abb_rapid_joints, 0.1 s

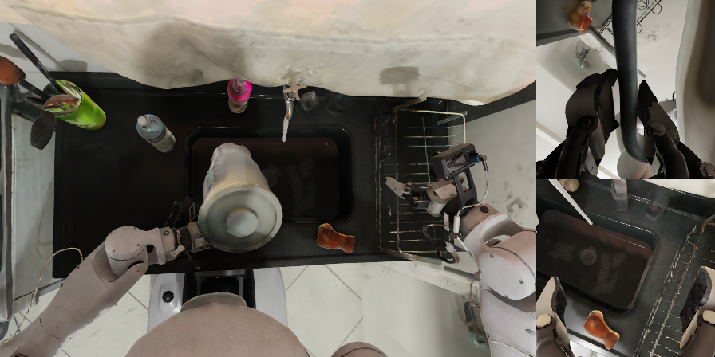R joints 20 20 9 -123 12 -7 61, 379 -385 488, 67 32 -66, 39 -92 -5, 108. L joints 91 -54 -57 -124 -56 35 -17, 251 -36 294, 20 -94 -27, 70 -6 71, 16. Camera 306 -8 1079, 8 -14 -99, -1 -99 14
T_ROB_R: MoveAbsJ [20.0,19.6,8.9,-123.3,11.6,-6.8,60.6], vmax, fine, tool0;
T_ROB_R: g_MoveTo 107.7;
T_ROB_L: MoveAbsJ [91.2,-54.5,-57.1,-124.4,-55.8,34.9,-17.5], vmax, fine, tool0;
T_ROB_L: g_MoveTo 15.7;

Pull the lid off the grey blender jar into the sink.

T_ROB_R: MoveAbsJ [18.2,14.9,7.5,-125.5,10.6,-1.4,60.5], vmax, fine, tool0;
T_ROB_R: g_MoveTo 101.0;
T_ROB_L: MoveAbsJ [87.9,-60.5,-55.1,-118.8,-58.5,39.3,-15.5], vmax, fine, tool0;
T_ROB_L: g_MoveTo 0.0;
